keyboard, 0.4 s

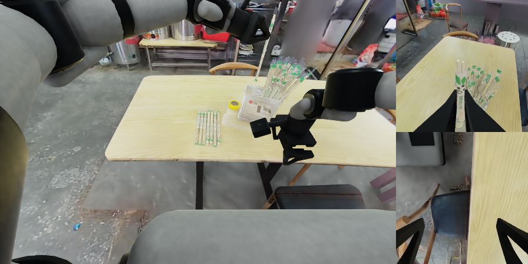R 248 375 293, 2 100 3, 1 -3 100, 89. L 197 141 530, 89 35 30, 32 0 -95, 9. Base. Camera 458, 0 72 69, 100 0 0

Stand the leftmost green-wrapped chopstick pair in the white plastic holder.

R> x1 L> a7 f8 s1 i1 x9
